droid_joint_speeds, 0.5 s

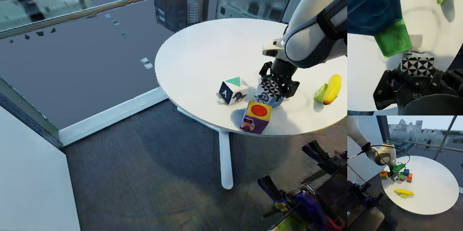R joints -22 30 6 -130 -6 159 -90, 512 -137 49, 0 0 -100, -99 17 0, 88. Camera 275 413 539, 56 -27 -78, -50 -86 -6

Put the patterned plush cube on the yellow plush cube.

[0.00, 0.00, 0.00, 0.00, 0.00, 0.00, 0.00, 0.63]
